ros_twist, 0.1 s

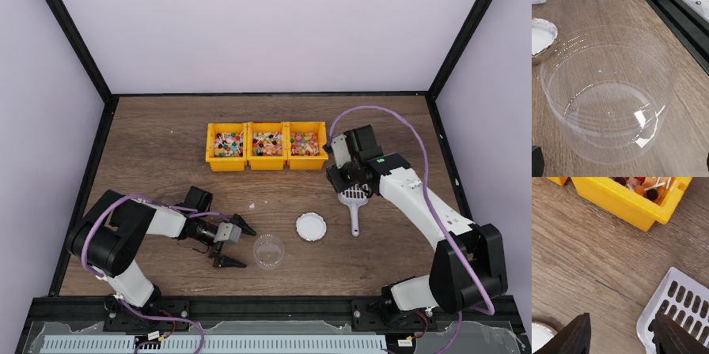R 333 -177 135, 48 23 -85, 49 -87 4, 35. L 160 61 38, -25 -89 -38, -97 26 3, 87. Camera -169 5 945, 52 0 -85, 0 -100 -1

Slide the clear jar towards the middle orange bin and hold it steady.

right_twist: {linear: {x: -0.204, y: 0.011, z: -0.087}, angular: {x: -0.07, y: 0.13, z: 0.89}}
right_gripper: {position: 0.035}
left_twist: {linear: {x: 0.000, y: 0.000, z: 0.000}, angular: {x: -0.03, y: -0.03, z: 0.01}}
left_gripper: {position: 0.088}
